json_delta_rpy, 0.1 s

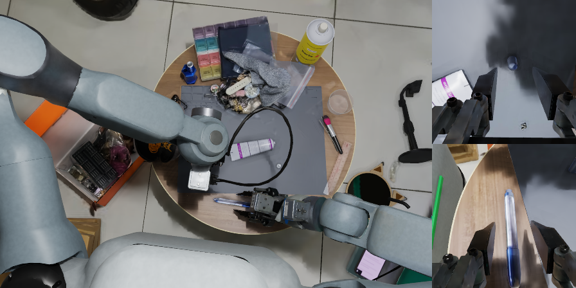R 169 -76 33, 4 70 -71, 100 -5 0, 38. L 268 19 44, 0 -1 -100, 1 100 -1, 36. Camera 142 -20 1064, 17 2 -99, 12 -99 0

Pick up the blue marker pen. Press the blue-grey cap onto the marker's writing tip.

{"right": {"position": {"x": -0.1, "y": 1.4, "z": -1.0}, "grip": 0.37}, "left": {"position": {"x": 0.0, "y": -0.2, "z": -1.2}, "grip": 0.35}}
